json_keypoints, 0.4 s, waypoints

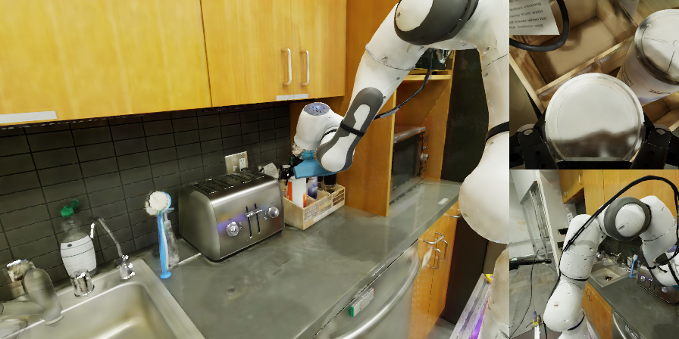R 654 -231 160, 50 -29 -82, -51 -86 -1, 77. Camera 19 512 485, 73 -63 -26, -66 -75 -7
{"arm": {"points": [594.4, -196.4, 258.7, 678.9, -189.1, 161.0, 629.4, -272.2, 159.9]}}

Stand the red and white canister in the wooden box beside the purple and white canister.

{"arm": {"points": [593.0, -196.7, 258.6, 678.9, -185.2, 159.8, 624.0, -277.5, 159.6]}}
